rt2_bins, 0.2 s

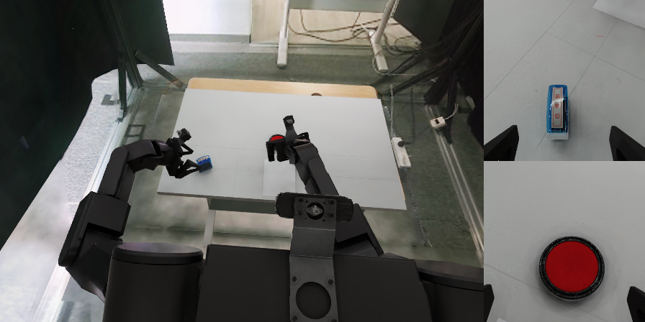R 586 -14 56, 73 31 -61, 38 -93 -2, 99. L 479 268 79, 39 -67 -64, -86 -51 1, 68. Camera -94 75 886, 58 4 -81, 7 -100 0

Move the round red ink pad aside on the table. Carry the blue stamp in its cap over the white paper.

0 127 129 128 128 128 128 3 128 128 129 128 128 128 78
